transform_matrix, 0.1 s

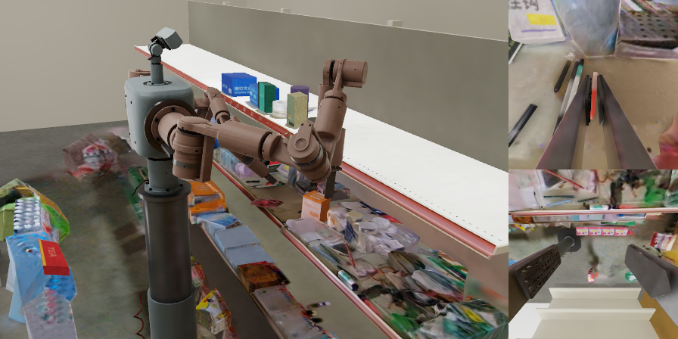R 336 -489 312, -2 0 -100, -1 -100 0, 82. L 516 243 44, 72 5 -70, 6 -100 -1, 6. Camera -335 -1656 852, 35 87 -34, 93 -37 0
right matrix: 1.000 -0.007 -0.020 0.336 -0.007 -1.000 0.004 -0.489 -0.020 -0.004 -1.000 0.312; gripper: 0.082
left matrix: 0.695 0.064 0.716 0.516 0.040 -0.998 0.050 0.243 0.718 -0.006 -0.696 0.044; gripper: 0.006

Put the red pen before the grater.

right matrix: 1.000 -0.008 -0.020 0.336 -0.008 -1.000 0.004 -0.489 -0.020 -0.004 -1.000 0.312
left matrix: 0.694 0.051 0.718 0.513 0.018 -0.998 0.054 0.233 0.720 -0.024 -0.694 0.046; gripper: 0.000
